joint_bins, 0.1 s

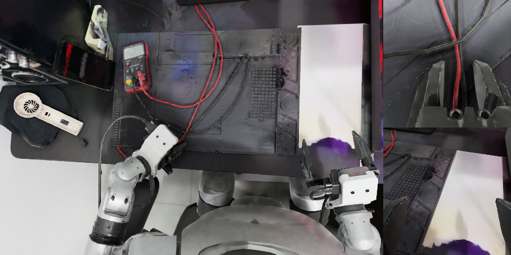R joints 53 -18 14 -46 7 2 2, 180 -139 115, 95 17 -25, 19 -98 2, 84. L joints 30 50 6 -33 -17 38 -38, 181 178 17, 48 -45 -75, -67 -74 1, 27. Camera 151 4 708, 9 20 -98, 2 -98 -20

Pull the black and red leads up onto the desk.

128 128 128 128 128 128 128 255 127 128 128 128 128 129 128 82
